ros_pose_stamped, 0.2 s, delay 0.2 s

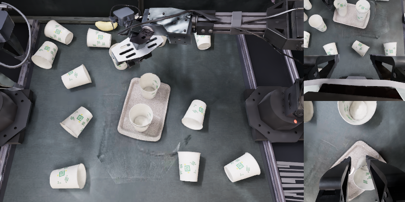R 142 25 130, 15 21 -96, 53 -84 -10, 25. L 14 272 279, 0 -48 -88, -100 -2 1, 63. Camera -244 0 711, 40 -5 -92, -2 -100 5
right_pose: {position: {x: 0.1415, y: 0.0245, z: 0.1296}, orientation: {x: -0.953, y: -0.272, z: -0.105, w: 0.082}}
right_gripper: {position: 0.0245}
left_pose: {position: {x: 0.0139, y: 0.2719, z: 0.2788}, orientation: {x: 0.692, y: -0.678, z: 0.174, w: 0.177}}
left_gripper: {position: 0.0634}

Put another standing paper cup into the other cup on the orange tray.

right_pose: {position: {x: 0.1992, y: 0.0402, z: 0.1289}, orientation: {x: -0.970, y: -0.197, z: -0.117, w: 0.081}}
right_gripper: {position: 0.0255}
left_pose: {position: {x: 0.0141, y: 0.2721, z: 0.2785}, orientation: {x: 0.692, y: -0.678, z: 0.174, w: 0.177}}
